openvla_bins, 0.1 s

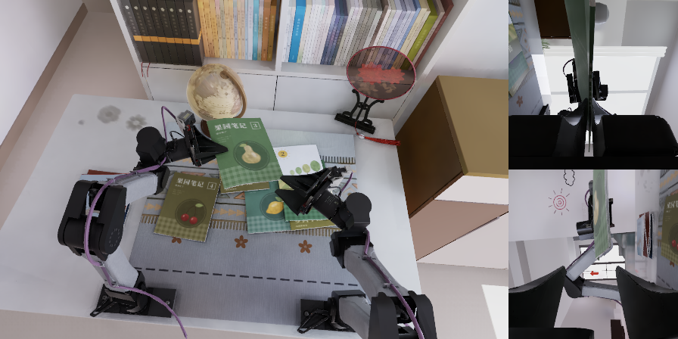R 76 39 805, -75 -60 29, -13 56 82, 64. L -86 -55 856, 96 -26 12, -3 -51 -86, 4. Camera 966, 2 -50 -87

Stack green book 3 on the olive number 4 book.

122 123 133 130 125 131 147 128 128 128 128 128 128 0
